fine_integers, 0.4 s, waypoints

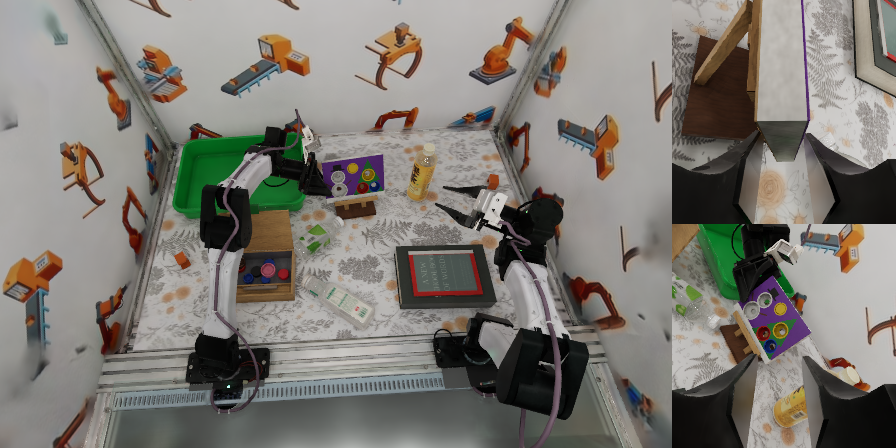R 276 -224 278, 49 87 4, 70 -43 57, 36. L 462 37 91, -6 -95 -31, -88 -10 47, 34. Camera -193 27 950, 52 -1 -85, -5 -100 -2
27565,-22419,27801,-13341,-14550,-20118,3622,46212,3737,9120,16463,-10323,6764,3435

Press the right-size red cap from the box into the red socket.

27565,-22415,27825,-13399,-14496,-20149,3650,45449,7868,10798,16377,-10245,6682,3486
